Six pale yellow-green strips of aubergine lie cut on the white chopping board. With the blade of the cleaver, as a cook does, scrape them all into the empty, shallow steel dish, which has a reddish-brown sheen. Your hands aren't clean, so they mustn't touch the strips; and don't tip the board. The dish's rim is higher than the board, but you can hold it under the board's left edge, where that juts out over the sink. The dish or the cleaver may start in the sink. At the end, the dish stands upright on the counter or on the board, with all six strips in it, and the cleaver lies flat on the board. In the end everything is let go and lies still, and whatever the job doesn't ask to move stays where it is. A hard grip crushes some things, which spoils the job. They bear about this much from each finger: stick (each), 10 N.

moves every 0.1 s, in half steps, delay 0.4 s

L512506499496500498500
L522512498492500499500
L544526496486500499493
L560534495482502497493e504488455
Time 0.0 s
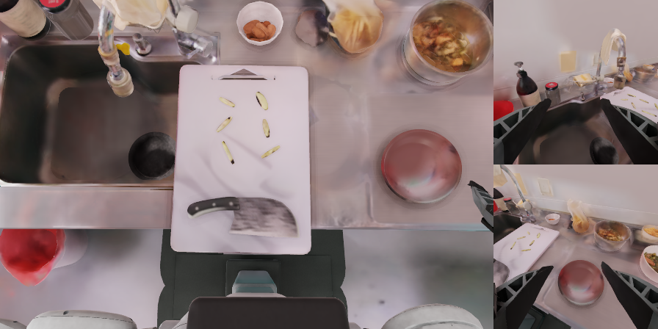C578 R602653279468558574592503538082e587654172 L377649308547526585588500452083e402655201

L546526496488502497500e497482458
L548534492484502497493
L558536493480502498493
L568536495480502498500
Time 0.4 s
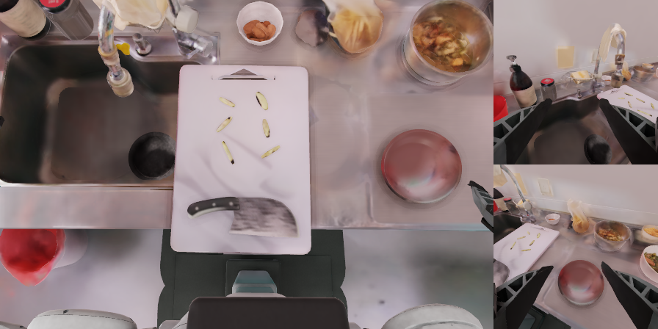C578 R602653279468558574592503538082e587654172 L383652308547531583588495452078e403656199

L542522497488502497500
L544522494488502497493e501494484
L556530495482500495493e503494482
L568536493480502498500
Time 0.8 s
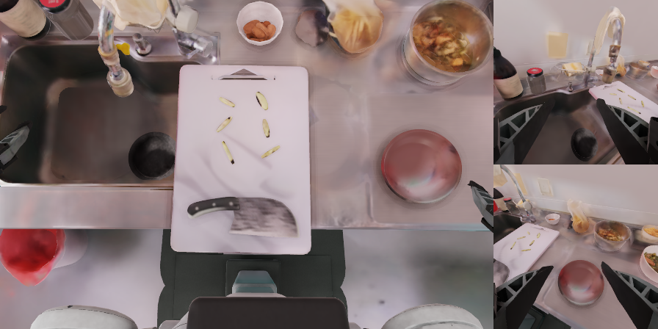C578 R602653279468558574592503538082e587654172 L394658307548540578587487452070e404654193

L542522495488502499500
L544522496488502497493
L556532495484500495493
L568532495482502495500
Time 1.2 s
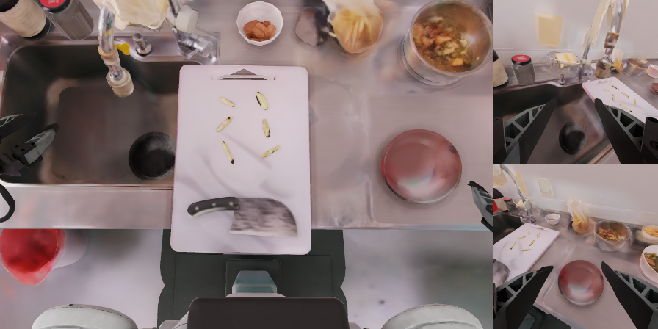C578 R602653279468558574592503538082e587654172 L404663307550547573587480454064e405654190

L542520497490502497500e492488495
L544516498490504499494e490486495
L557528491482502499494
L572524494484504497500
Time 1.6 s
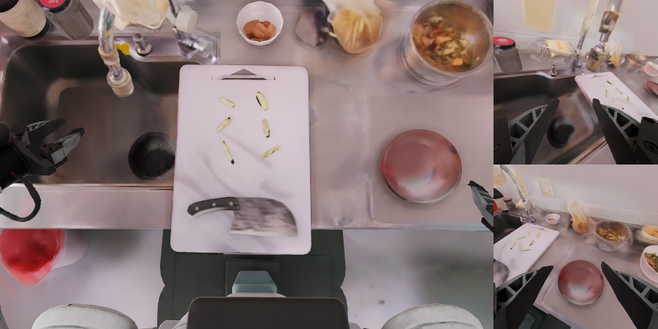C578 R602653279468558574592503538082e587654172 L415669306551554567586472457057e406655189

L544512498492504497500e488488499
L544512492492504501495
L559516489488504501495
L577518484486508499500
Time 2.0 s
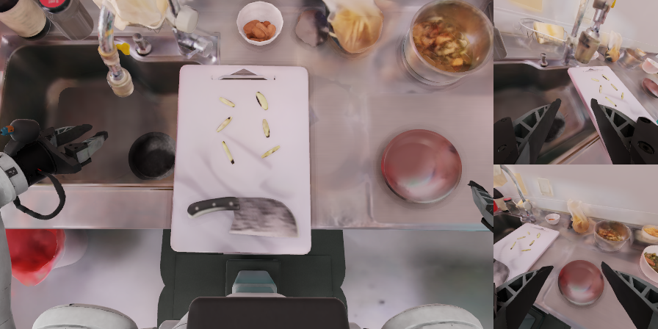C578 R602653279468558574592503538082e587654172 L425674305553560560585467459052e405653189

L543514488490506501500
L543510488492506501500e477474508
L559508489492506501500e475472516
L575508484490510503500
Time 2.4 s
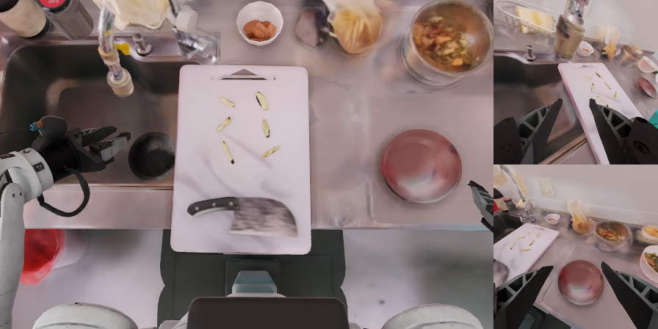C578 R602653279468558574592503538082e587654172 L437676304555563555584463460047e401649190

L547504490494506502500
L548500492496506500494
L561504491494506500494e478482532
L575502488492510501500e475480542
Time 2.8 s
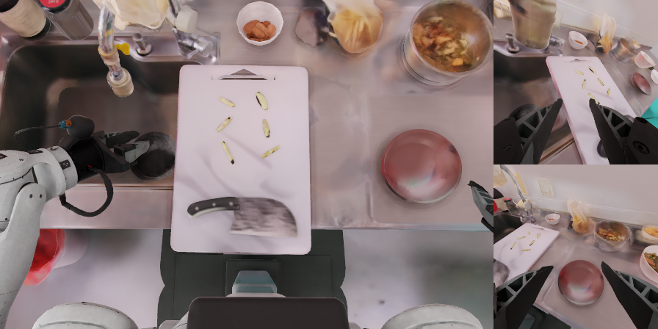C578 R602653279468558574592503538082e587654172 L448678302557566549582460459047e396644192

L545502490494508500500
L546500492496506500500
L561504491494506500500e474466552
L575500488494510500500e468452571
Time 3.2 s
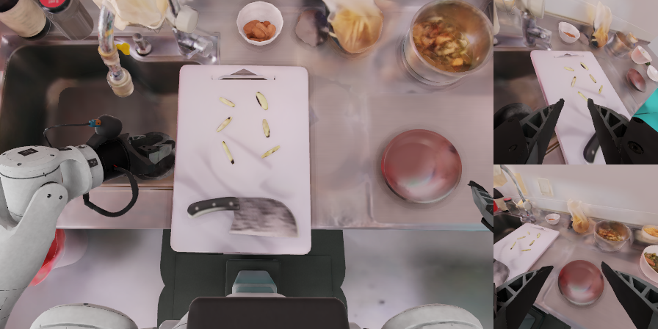C578 R602653279468558574592503538082e587654172 L457679301558568545581459458042e393642197

L539504489494508504500
L544498494496506502495
L562502493494506502495e503506560
L578498492494508498500e512520569
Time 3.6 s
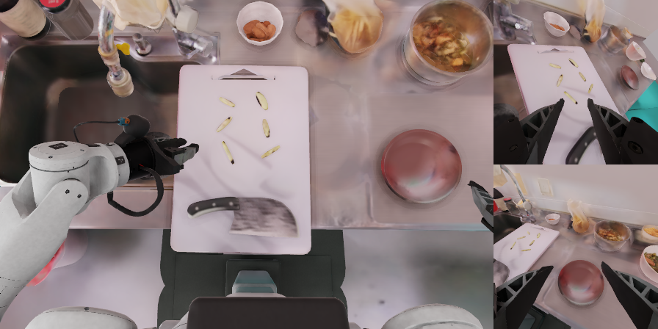C578 R602653279468558574592503538082e587654172 L471680298560570538579456457042e389639206

L544494498498506500500
L548494500498504500500
L562502497494502500500e529536556
L582498493492506497500e534534568
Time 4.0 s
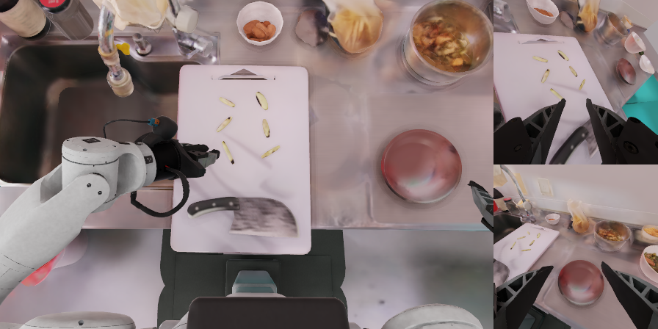C578 R602653279468558574592503538082e587654172 L480681296560573532578455456038e388637216

L546498502
L548498504496500498500
L560508503492498501500
L578506498492500499500e549528564
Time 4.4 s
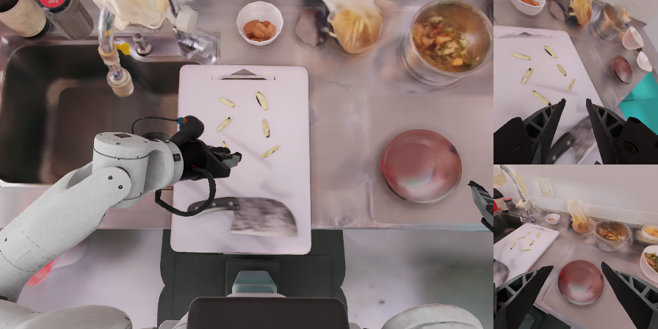C578 R602653279468558574592503538082e587654172 L492682294561575527577453456037e392643225

L550500500e524504546
L546502502496500500500
L561510505492496501500
L578510502490496499500
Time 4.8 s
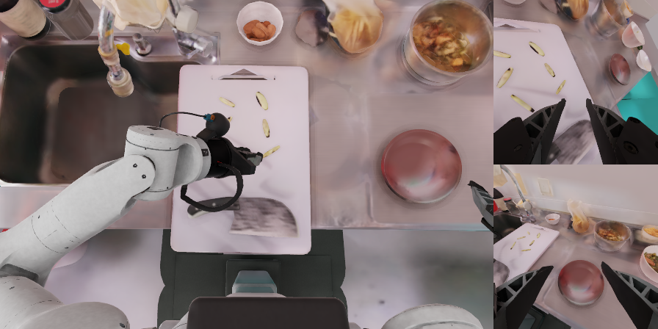C578 R602653279468558574592503538082e587654172 L505684294560577522577451459037e400650236

L550504500494498498500
L550504500494498498500
L560512503490496501500
L576510500488496501500
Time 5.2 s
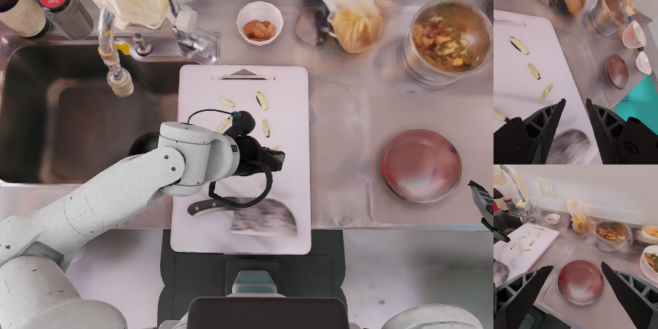C578 R602653279468558574592503538082e587654172 L516685295559578520578450463037e409654245

L548504500494498500500
L550504498494500498500
L562512503492496501500e553500534
L576512500490496501500e565498537
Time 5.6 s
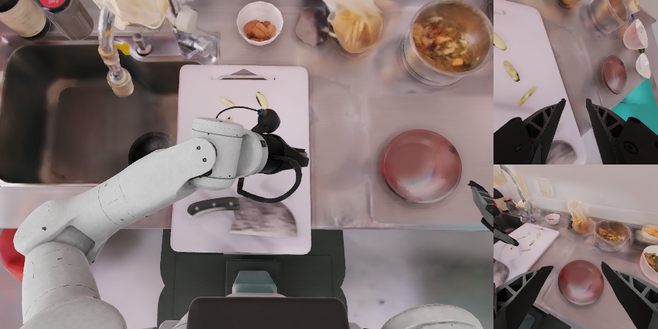C578 R602653279468558574592503538082e587654172 L525687295559579517579448468037e418658251

L548504500
L546504500494498500500
L560512503492494501500
L574512500490496501500
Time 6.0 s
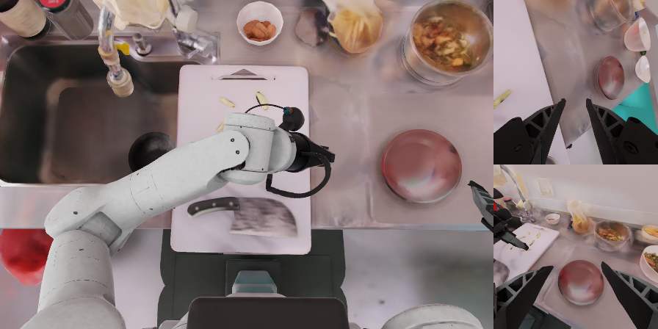C578 R602653279468558574592503538082e587654172 L539689295558580514580446474037e431660257

L548506498494498500500e540488523
L546510498494498500500e536486521
L556520503492498501500
L566520501492498501500
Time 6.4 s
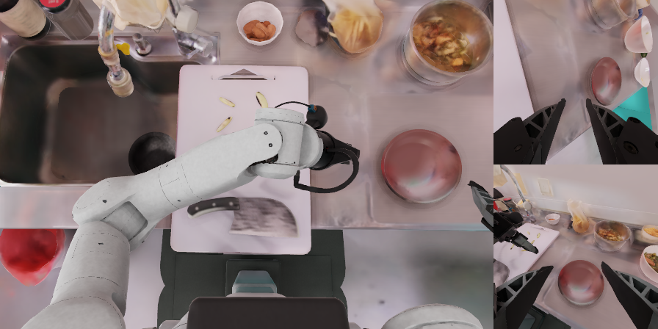C578 R602653279468558574592503538082e587654172 L550691296557581511581446479037e441660261

L544512500
L536510497496500500500
L532516499496498500500
L532516499496498498500
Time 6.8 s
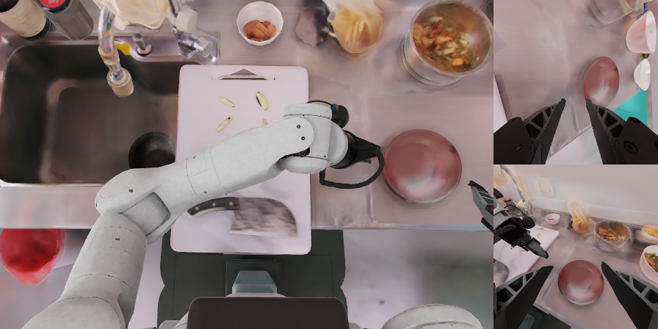C578 R602653279468558574592503538082e587654172 L561694296557582508582445484037e451658264

L526512500
L520510498
L516508497498500500500
L512508499
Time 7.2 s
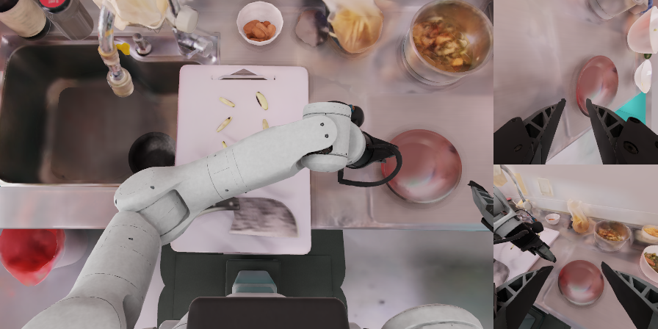C578 R602653279468558574592503538082e587654172 L569697296557582506582445486037e458658265

L512508501
L512508499
L512508499498502500500
L510508499
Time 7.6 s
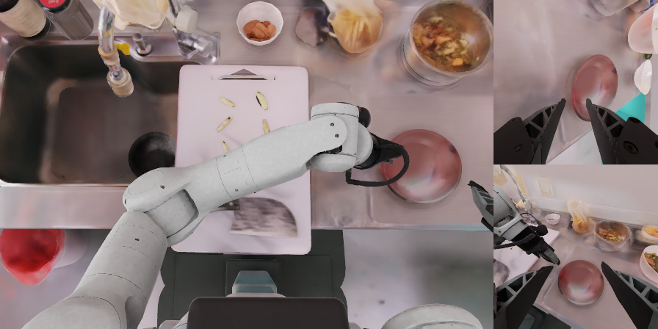C578 R602653279468558574592503538082e587654172 L572699296557582505582444487037e462657264

L506504500
hold
hold
hold
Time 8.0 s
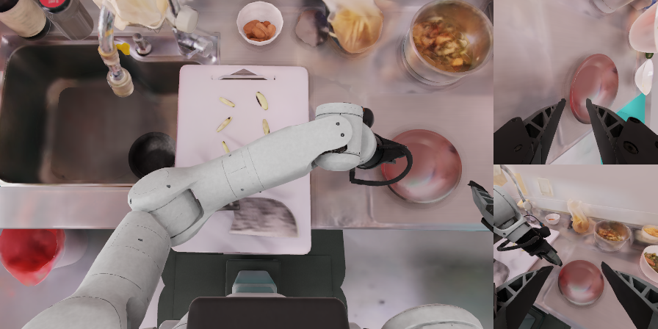C578 R602653279468558574592503538082e587654172 L574701296557582504582444488037e464657264

L506526500
L510552499
L514556497
L520544496
L516522497498500500462
L506508498498500500462
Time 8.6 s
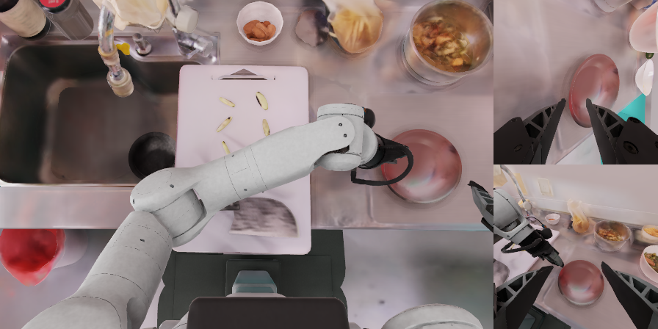C578 R602653279468558574592503538082e587654172 L576704297557582504582444487037e465657264

L502500500500500500478
hold
L496504500
L496504500
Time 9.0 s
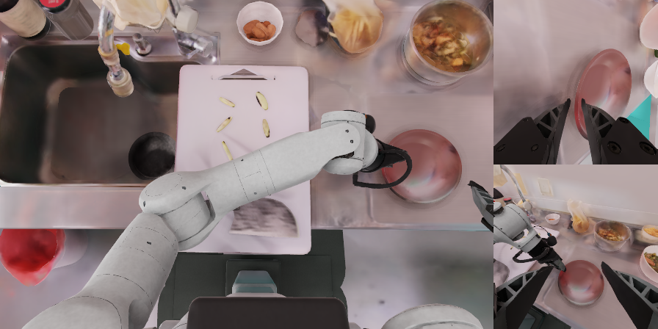C578 R602653279468558574592503538082e587654172 L579711296557582504582444488022e468658263

L490482501
L486458501
L488444503
L496434502
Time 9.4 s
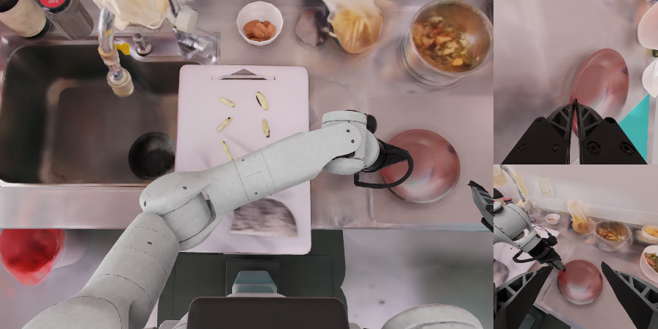C578 R602653279468558574592503538082e587654172 L579711296558582504581443487003e468657263

L500458502
L504480502
L502494500
L504492500
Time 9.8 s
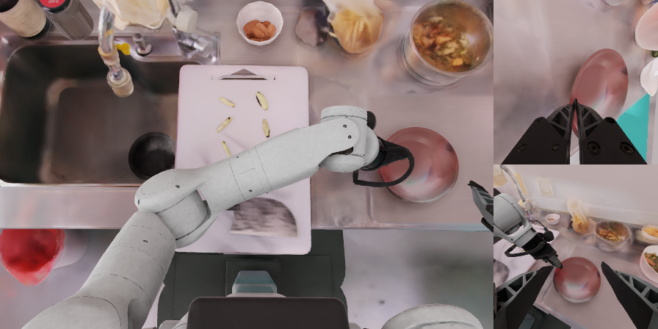C578 R602653279468558574592503538082e587654172 L576704296556583504583445488003e467657264

L504492500
L504492500
L504494500
L502496500
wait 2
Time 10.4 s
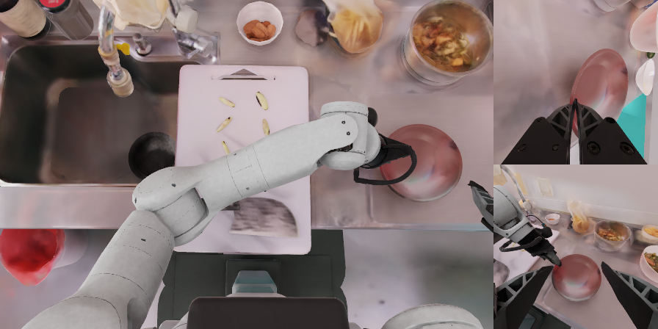C578 R602653279468558574592503538082e587654172 L576701296556583504582445487003e466656264

hold
hold
R496502502 L490498499
R494504504498498498500 L478494500500498500497
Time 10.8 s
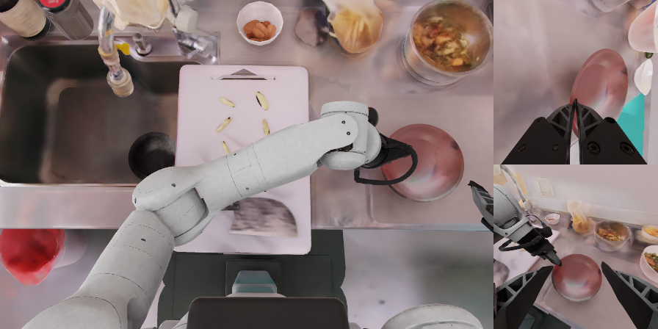C578 R602653279468558574592503538082e587654172 L576700296557582504582444487003e465657265

R494504504e513476483 L474496500
R494502504498496498500e514468479 L474498498
R492508501498496498500 L472498498500498500497
R492506503498496498500 L470496498
R490506505e515472485 L470496496500498502497
R492504505498496498500e517466483 L470496498500496502497
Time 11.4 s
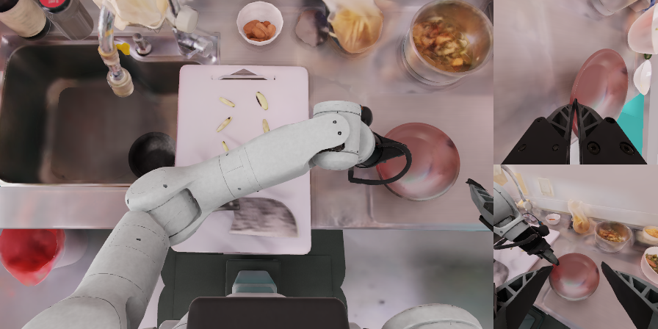C578 R601653280467559574592502539082e588652171 L572699296557582504582444488003e462657264

R492510501496496498500 L470496498
R492504505498496498500 L474498498
R492504505 L474498498
R492504505498496498500e513476493 L472498498500498500497
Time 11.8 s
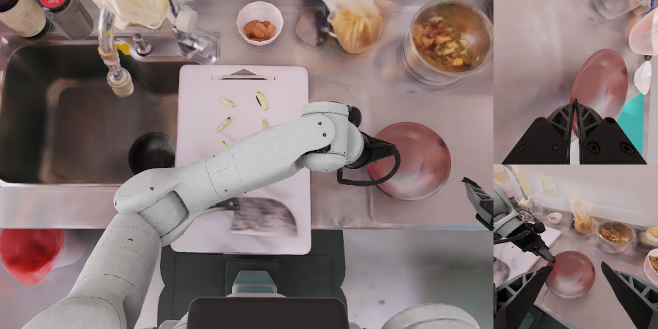C578 R600654281466560572591502541082e590648169 L567697296557582506582444489003e457658264

R491506507498494498500e515474493 L468498499
R490508505496496496500 L468498499498498500497
R490506505498496498500 L470498498500496500497e468492505
R490506505 L470498498e466490505
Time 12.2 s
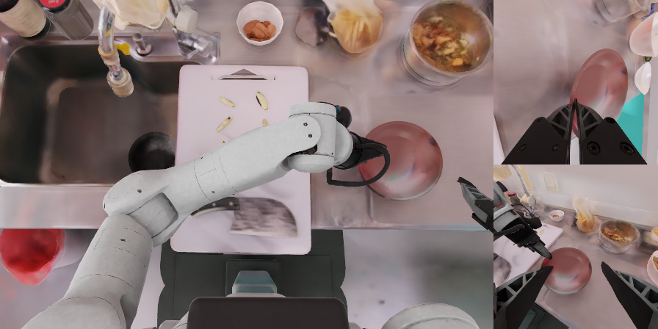C578 R598655281465561571590502544082e592646168 L562696296557582506582444490003e452659263

R492506505498496498500 L468498499
R493506507e514484501 L470498500
R491506507498496498500e514484501 L470498500500498502497
R488506505496494498500 L468500499
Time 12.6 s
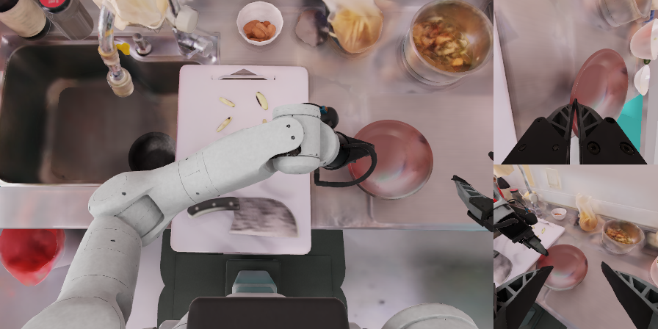C578 R596656282463563569589501546082e594642168 L556695295557582507582443492003e446659263

R490504505498494498500 L468502499500496500497
R490506505 L468502501
R490508505498496498500 L470502498e466490499
R491506507498496498500 L470500498e466488501
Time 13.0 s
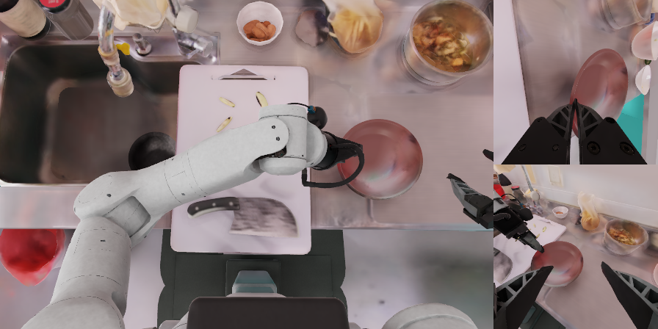C578 R595657284462564567587500549082e596640168 L550694295557582508582444492003e440658262

R491504507498496498500 L468502501502498502497
R492504505498496498500 L470500500
R492506505498496498500 L470502500500496500497
R491506507498496498500 L470502500
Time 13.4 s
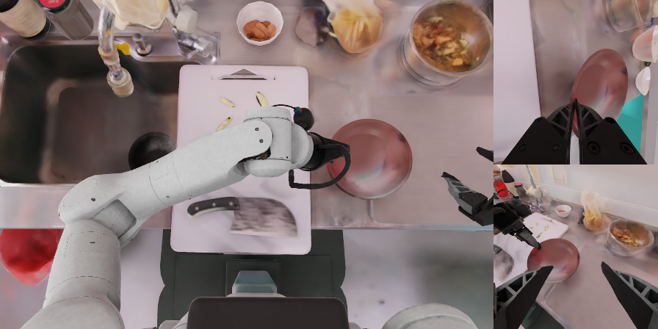C578 R593658285461565565586500551082e598640169 L544694295557582509582443494003e434658261

R491506507498496498500 L470504498500498500497
R493504507498496498500 L470502500502498498497
R493504507498496498500 L468502499
R493506507498496496500 L468504499
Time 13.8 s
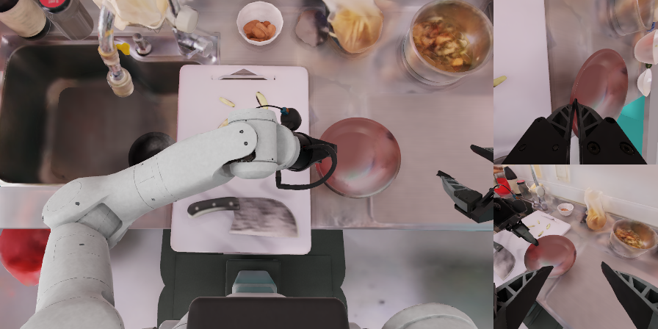C578 R591659286460567563584500554082e600639171 L538694296557582511582444495003e429657259

R493506507 L470504500500498500497
R492506505498496498500 L470502500500496500497
R494502502e510486501 L480502498
R494504504 L482502497
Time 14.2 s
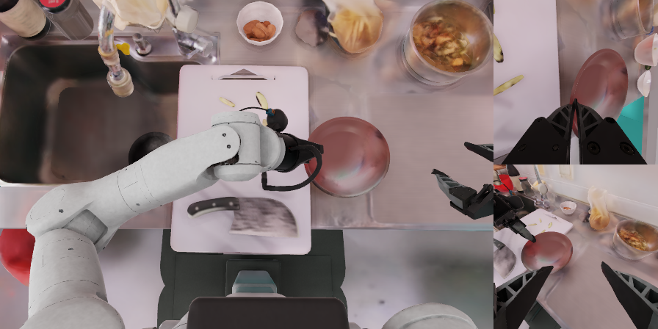C578 R589659287459568561583500556082e602638172 L532694296557581512582443496003e423656257

R494506504500496498500 L476502498500498500497
R490504505498494498500 L468504501
R490506505 L468504499502498500497
R490506505498496498500 L470502498
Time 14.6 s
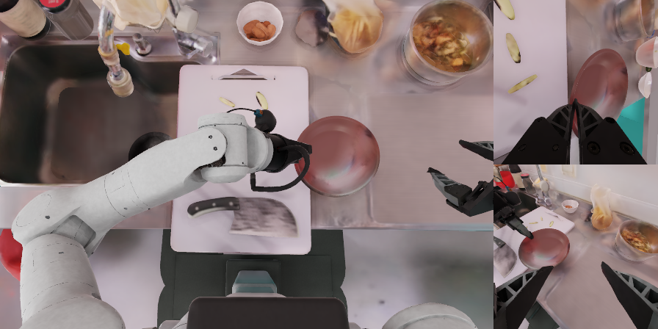C578 R588660288459569559581499558082e604636174 L527694296557581513582443497003e418655254

R491504507498496498500 L470504498500498500497
R493504507498496498500 L470504500
R493506507498496498500 L468504499500498500497
R493506507498496498500 L468502499
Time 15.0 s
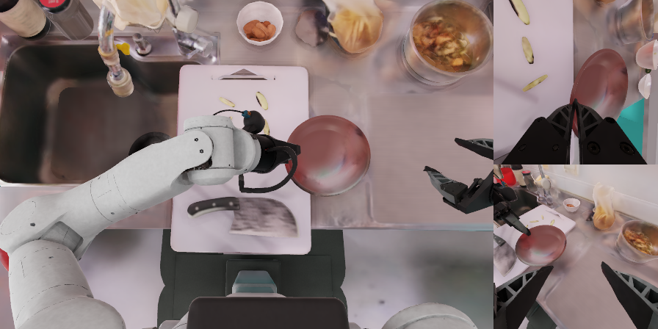C578 R586661289458570557580499560082e605635175 L521694296558580515582442498003e413654251

R493504507498496498500e513482507 L468504499500496500497
R493504507498496498500e513480507 L470502500
R494506504 L470504498
R492506505498496498500 L468502499502498500497
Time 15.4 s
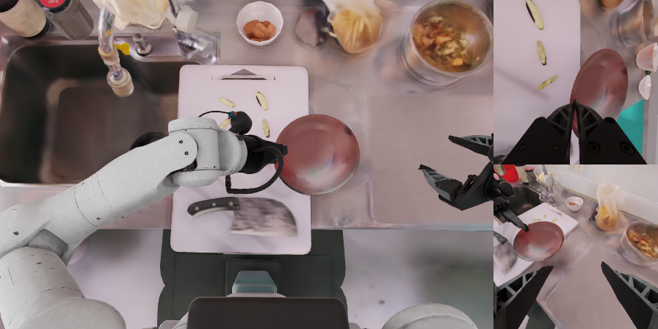C578 R584662290457572555578499563082e607634177 L515694296558580516581442499003e408652248

R490506505 L468504499
R492506505498496498500 L468504499500498502497
R493504507498496498500 L468504499
R494502504 L482502497
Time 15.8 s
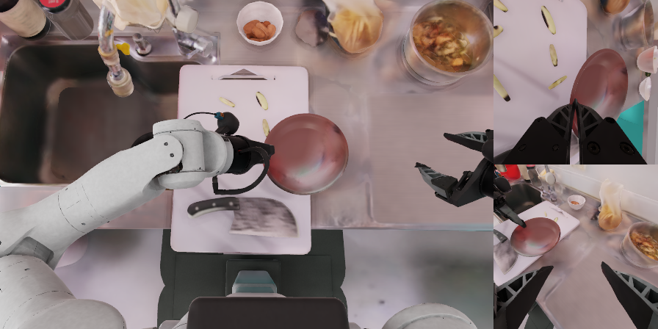C578 R583663291456573553576499565082e610631179 L509693296558580518581441500003e403649244

R494504504500498498500e508484503 L480504498500498500497
R492504505500496498500e511480507 L476502498
R492506503498494498500 L468504499500496500497
R492504505 L468502499
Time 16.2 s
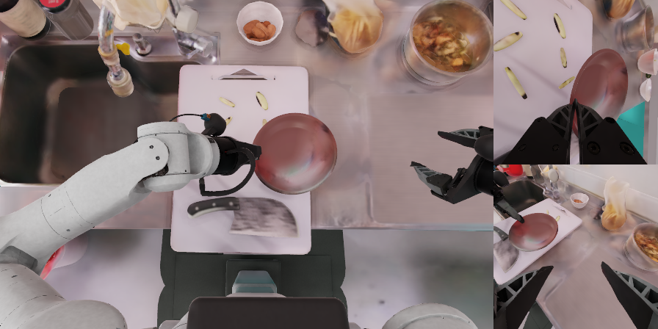C578 R581664292456574550574499567082e611630181 L504694296558580519581441501003e399646241

R493504507498496498500 L468504499
R491504507 L468504499500498502497
R491506507498496498500 L468504499502496500497
R490506505e511482513 L468504499
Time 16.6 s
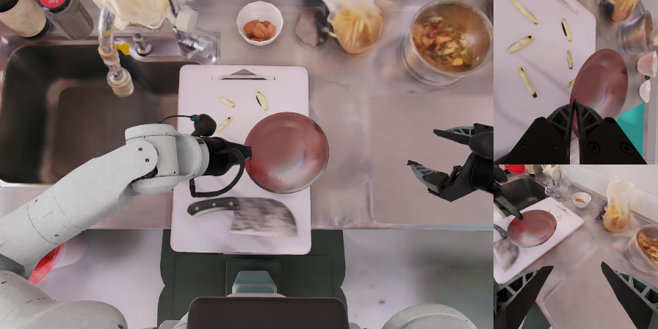C578 R580664293455575549572498569082e613628183 L499693296558579520580440502003e395643238

R492504505498496498500 L466506499
R494506504498496498500 L468504499500498502497
R493504507498496498500 L468504499
R493506507498496498500 L470502498500498500497
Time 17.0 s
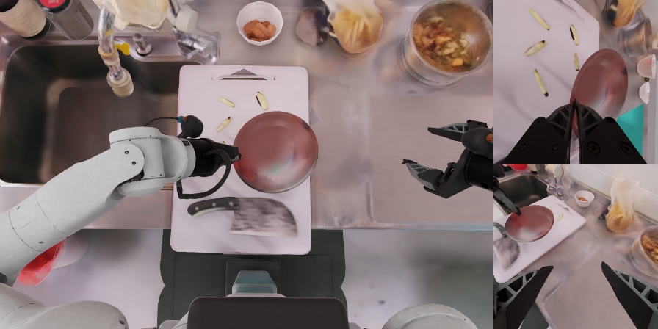C578 R578665294455576547570498571082e615626185 L493693296558578522580440502003e392638234

R493504507498496498500 L468504499
R492504505498496498500 L466504499500496502497
R491504507 L466504499
R491506507498496498500 L468504499
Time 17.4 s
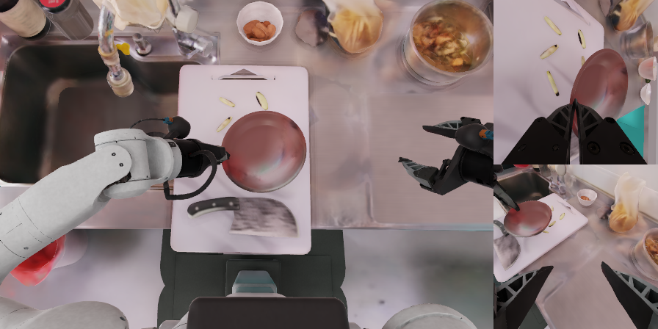C578 R576666295455577544568498573082e617623188 L487693296558578523580440503003e388633230

R492506505e509482517 L468504499500498500497
R492504505498496498500 L466506501
R494506504 L464506501500496502497
R493504507498496498500 L464506501
